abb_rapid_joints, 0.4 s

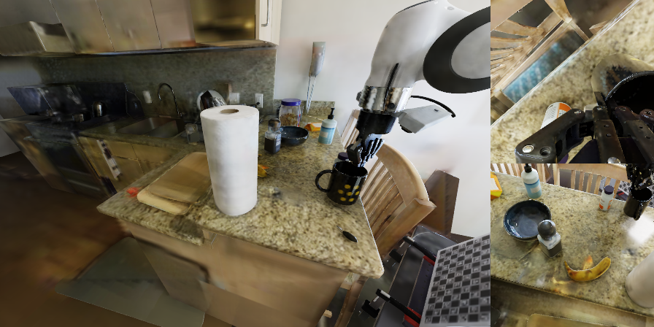R joints 15 -26 -6 -144 -2 117 21, 388 68 110, -3 1 -100, 18 98 1, 7. Camera 280 559 378, 67 -52 -53, -63 -78 -2
MoveAbsJ [15.1,-26.4,-5.5,-144.4,-1.5,116.9,20.6], vmax, fine, tool0;
g_MoveTo 7.0;

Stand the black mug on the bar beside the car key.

MoveAbsJ [14.6,-27.7,-5.7,-149.8,-3.0,122.4,19.5], vmax, fine, tool0;
g_MoveTo 0.3;
